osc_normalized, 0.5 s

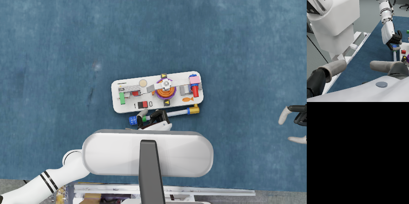R 257 -305 288, -42 85 -31, 90 43 -6, 36, tips -2 91 129, -16 122 152, -14 79 81, -30 80 71, -46 83 61. L 327 48 86, 66 11 -74, -6 -98 -20, 25, tips 0 91 123, 20 116 146, 18 80 82, 34 81 71, 54 79 71. Camera 199 41 1120, 15 0 -99, 1 -100 0

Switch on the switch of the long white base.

[0.000, 0.000, 0.000, 0.000, 0.000, 0.000, 0.17, 0.000, 0.000, 0.000, 0.000, 0.000, 0.000, 0.000, 0.000, 0.000, 0.000, 0.000, 0.000, 0.000, 0.000, 0.000, 0.002, 0.141, -0.070, -0.168, 0.021, 0.165, 0.49, 0.000, 0.000, 0.000, 0.000, 0.000, 0.000, 0.000, 0.000, 0.000, 0.000, 0.000, 0.000, 0.000, 0.000, 0.000]
